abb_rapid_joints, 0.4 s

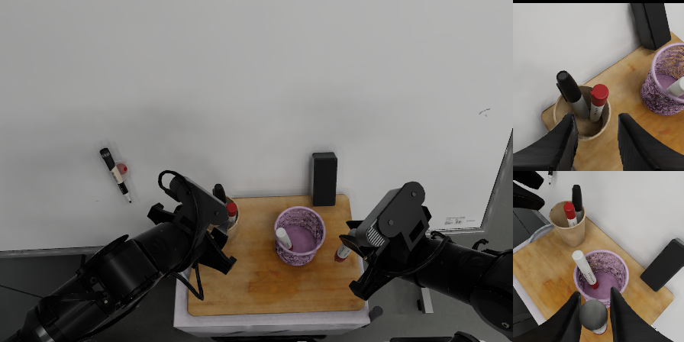R joints 40 51 -56 8 56 -9, 173 -114 256, 49 51 -71, 72 -70 0, 17. L joints -50 64 -55 15 47 -20, 221 90 191, 59 -34 -73, -59 -80 -10, 30. Camera 14 15 813, 43 1 -90, -2 -100 -2
T_ROB_R: MoveAbsJ [40.1,50.7,-56.2,8.4,55.7,-9.2], vmax, fine, tool0;
T_ROB_R: g_MoveTo 16.5;
T_ROB_L: MoveAbsJ [-49.6,63.8,-55.1,14.9,46.9,-19.8], vmax, fine, tool0;
T_ROB_L: g_MoveTo 30.1;

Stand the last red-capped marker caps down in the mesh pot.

T_ROB_R: MoveAbsJ [33.7,63.0,-65.0,16.1,57.0,-15.6], vmax, fine, tool0;
T_ROB_R: g_MoveTo 1.0;
T_ROB_L: MoveAbsJ [-47.9,68.1,-52.8,15.1,39.3,-19.5], vmax, fine, tool0;
T_ROB_L: g_MoveTo 29.6;
